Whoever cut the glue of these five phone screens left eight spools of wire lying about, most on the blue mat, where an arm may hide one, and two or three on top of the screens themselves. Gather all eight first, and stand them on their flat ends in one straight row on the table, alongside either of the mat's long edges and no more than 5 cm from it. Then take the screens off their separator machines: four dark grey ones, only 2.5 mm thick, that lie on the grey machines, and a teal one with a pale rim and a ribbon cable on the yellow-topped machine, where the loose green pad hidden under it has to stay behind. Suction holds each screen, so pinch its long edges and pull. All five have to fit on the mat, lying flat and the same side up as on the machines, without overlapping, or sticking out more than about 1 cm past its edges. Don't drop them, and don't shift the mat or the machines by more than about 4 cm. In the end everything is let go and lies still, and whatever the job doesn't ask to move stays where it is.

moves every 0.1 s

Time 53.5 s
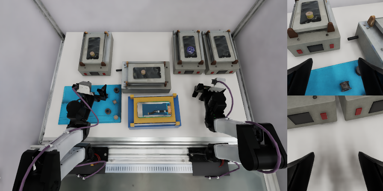C569 R584697335513532594599505484085 L439677334520507598598501480085

R499498502500500500480 L499499502500500500462
R499496504500500500480 L499498505500500500462
R496488510499499500485 L497495511498499500473
R495479518499499500500 L495492518497499501500
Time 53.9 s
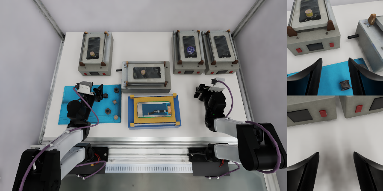C569 R584698335513535593599505484065 L439679335520509598598501480047

R493469525498498500500 L493486525494498501500
R491465526497497500500 L492483528493497502500
R489469523493496500500 L492486527489497502500
R487474520489494500500 L491491525487496503500
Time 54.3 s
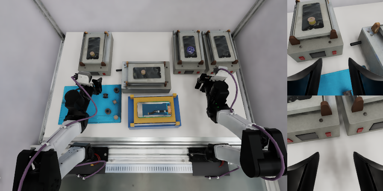C569 R583687345513536592599505484065 L438673342519514597598501481047

R485476519487493500500 L489495525484495503500
R484474519486493500500 L487497525483494503500
R484474520486492499500 L486497526482494503500
R483477520484492498500 L485496526481494503500
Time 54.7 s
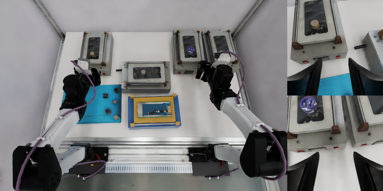C569 R580676354508543590599505489065 L436671350515528595599500484047

R483483520483492498500 L485496527481493503500
R483487518482492498500 L485496526480493503500
R483490519483492498500 L485498525480493502500
R483493520483492498500 L485499524480494502500
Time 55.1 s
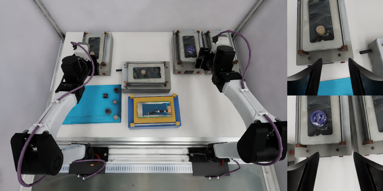C569 R577668363504554584600503494065 L434668360510544589599501489047

R482498521485492498500 L485500522481494501500
R481503521485492498500 L485501521482494501500
R482505519487493498500 L486501519482494501500
R483505519488493498500 L486501519483493500500
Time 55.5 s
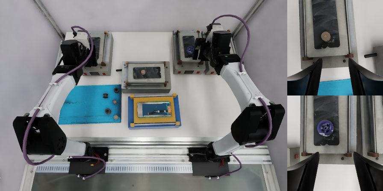C569 R573668372500564577600501499065 L432668368505558581600501492047

R484503517490494498500 L487500517485494500500
R486501515492495498500 L487501514487494499500
R488501509494496498500 L489501508490495499500
R489500507495496498500 L490500506493495499500
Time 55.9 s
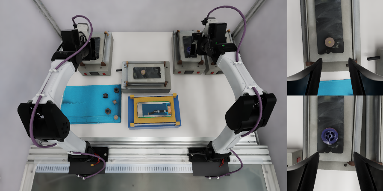C569 R571669378499569573600501501065 L430669373503568574600501495047

R490500506496496499500 L491498506495496499500
R490498508498497499500 L492496508497496499500
R490499506498497499500 L492494509498496499500
R490499506499497499500 L492495509499496499500
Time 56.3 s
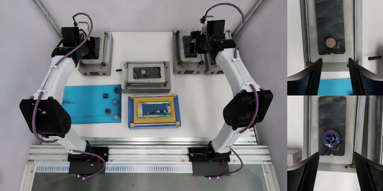C569 R570669380498571571600500502065 L429669374502571571600501496047

R490498508 L492495510499497499500
R490497509 L491494511500497499500
R491497507 L491494510500497499500
R492497504 L492494507501497499500
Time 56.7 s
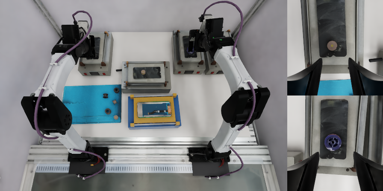C569 R569669382498571571600500503065 L428670376501572570600501497047

R493497502 L493493505501497499500
R494497501 L494492505502497499500
R494497502 L494492505502497499500
R496499501 L494492505502497499500
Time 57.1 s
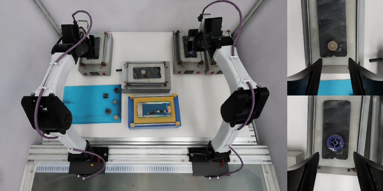C569 R567669382497571571600500504065 L428669376501572570600501497047

L495493504502498499500
L496496503
hold
hold
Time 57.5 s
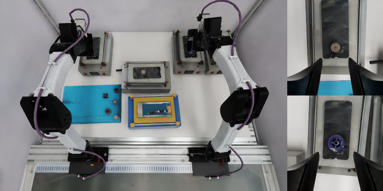C569 R567669382497571571600500505065 L427668377500571571600501499047

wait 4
R501501501 L501501502
R501503502 L501503503
R500508506 L501508507
R500511509 L501513510
R500514512 L501515513
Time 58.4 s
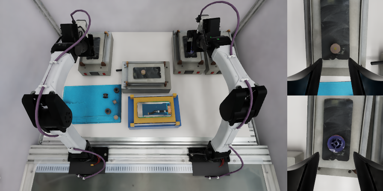C569 R567672383497572569600499505065 L427672378500572569600501499047

R500513513 L500515514
R500506511 L500508512
R500503511503500501500 L501505511503500500500
R500502510503500501500 L500505509503500500500
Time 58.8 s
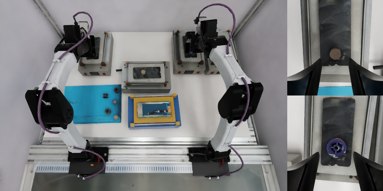C569 R567676385497573568600499505064 L427676380500573569600501499047

R501503509503500500500 L500506508
R501504508503501500500 L500507507
R501504507503501500500 L500508506
R501504506503501501500 L500509505
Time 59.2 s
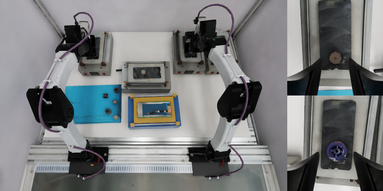C569 R566677386497572569600499505064 L427677382500571570600501499047

R501507505 L500511503
R501510503 L500513502
R501511502 L500512500
R501511500 L500512499
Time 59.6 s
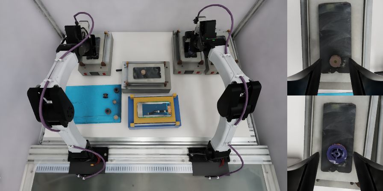C569 R566677387497571570600500505064 L427677384500570571600501499047

R502509500 L500512497
R502508500 L500511497
R502507500 L500511497
R502507500 L500511497
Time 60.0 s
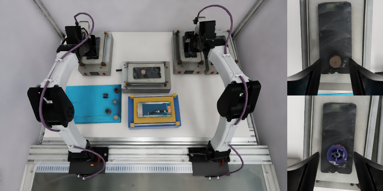C569 R566678387497571570600500505064 L427678383500571571600501499047

R502506499 L500509497
R502504500 L500505499
hold
hold
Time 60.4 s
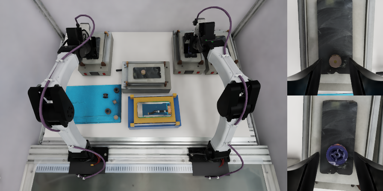C569 R566680387497571570600500505064 L427680383500571570600501499047

hold
hold
hold
R500499499500500500460 L500501499500500500460
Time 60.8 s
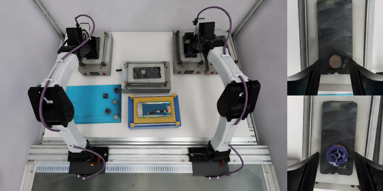C569 R566680387497571570600500505059 L427680383500571571600501499041

R500499499500500500460 L500501499500500500460
R500499499500500500460 L500500499500500500464
R500500499500500500463 L500500499499500500478
R500499499500500500463 L500500499499500500478
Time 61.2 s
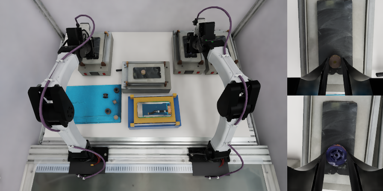C569 R566680387497571570600500505038 L427680383500571571600501499022

R500499499500500500463 L500500499499500500478
R500496499 L500498499
R500493499 L500496499
R499481498 L500490499
R498468498 L500484499
R490460491500499500490 L500474497
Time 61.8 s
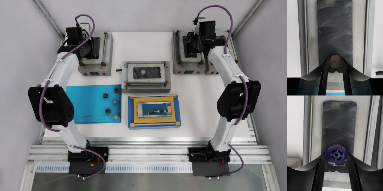C569 R566677387497571570600500505038 L427679383500572570600501499022

R482456485 L499465497
R472469473500497500490 L496464489
R463472465500495499490 L494465481
R460469462502494499490 L491470472502501500490
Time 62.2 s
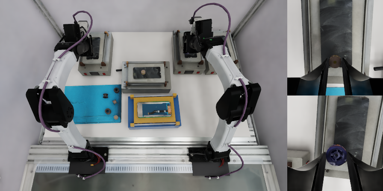C569 R558674381493573568600501509038 L426675380500573568600501500022

R462469463504493499490 L489471466503502500490
R465474465504493500490 L490477463503504500490
R467479466504492500490 L491483465504505500490
R466480469504491500490 L493488468504506501490
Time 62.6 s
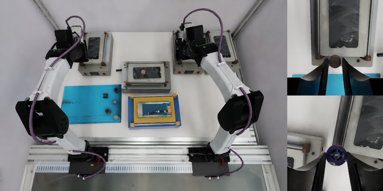C569 R547672370488575565598501518038 L422673369500574567600500501022

R465478471506491500490 L494490470504507501490
R463476471506490500490 L494488474506507501490
R463476471507489501490 L493487475507508501490
R463476471507489501490 L493488474507508501490
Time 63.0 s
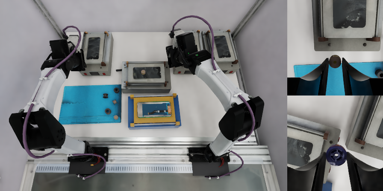C569 R535672361481575564596501528038 L418675358501575566600500498022

R464478471506489501490 L494489475507508501490
R463478471506489501490 L494490475507508501490
R463479470506489501490 L495492475506508501490
R464480469505489501490 L495493475506508501490
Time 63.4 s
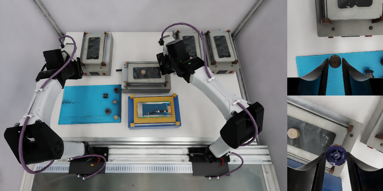C569 R524671351473574561592501540038 L415677349503575566600500495022

R464480469505489501490 L495494475506508501490
R465480470505490502490 L495496475506508501490
R465481469505490502490 L495496475506508501490
R465482469505490502490 L495497475506508501490
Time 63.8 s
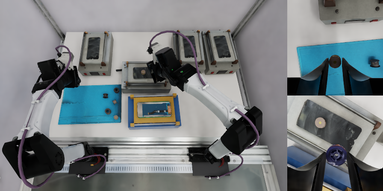C569 R512671342466574557586501551038 L412679339505575566600499493022

R465481470505490502490 L495497475506509501490
R465481470505490502490 L496498475505509501490
R466481470505490502490 L496498475505509501490
R466481470505491502490 L497500475505509501490
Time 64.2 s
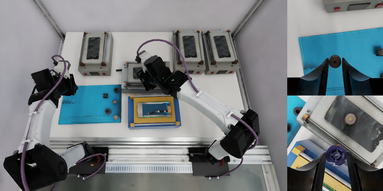C569 R501671332459574553579501561038 L409681330507573568600500490022

R466481470505491502490 L497502473504509501490
R466481471505491503490 L498503472503510500490
R465481471505491503490 L498503471503510500490
R464481473505491503490 L499505470502510500490
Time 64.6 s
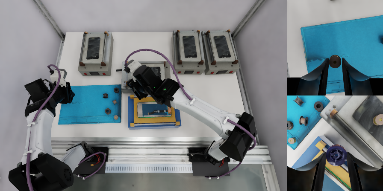C569 R490670322453574548572501570038 L405683322508572569599501488022

R463481473504490503490 L501506468502510500490
R461482474504490503490 L502506469501511500490
R460486475504490502490 L502507469501511499490
R461495473503490501490 L502507469501511499490
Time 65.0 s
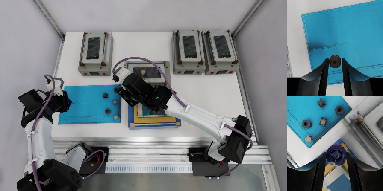C569 R479668312446572543563501577038 L401686312508572569599502486022

R461500472502490500490 L503509468501511498490
R462503473502490501490 L504508468502511498490
R461502475503490502490 L505507469502512498490
R461504475503490502490 L507507471502512498490
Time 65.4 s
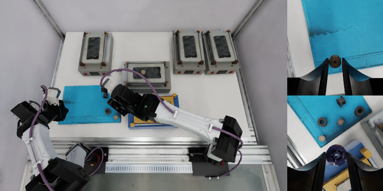C569 R469672303443574537555501584038 L397689302510573568599502484022

R459505475503489503490 L508507473502512498490
R459507475503488503490 L509507475503512498490
R459509475503488504490 L509506476503511497490
R460510475503487504490 L509506477503511497490
